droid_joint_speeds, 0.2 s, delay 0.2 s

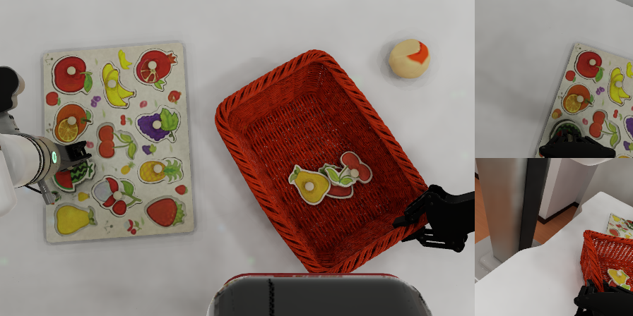R joints 15 76 -125 -72 -65 -73 40, 174 -174 80, -19 72 -67, 81 51 31, 14. L joints -38 -65 -20 -105 -48 51 82, 269 301 32, 10 5 -99, 38 -92 -1, 11. Camera 139 39 851, 17 2 -99, 1 -100 -2

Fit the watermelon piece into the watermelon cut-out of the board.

[0.00, 0.00, 0.00, 0.00, 0.00, 0.00, 0.00, 0.84, 0.00, 0.00, 0.00, 0.01, 0.00, -0.01, 0.01, 1.00]
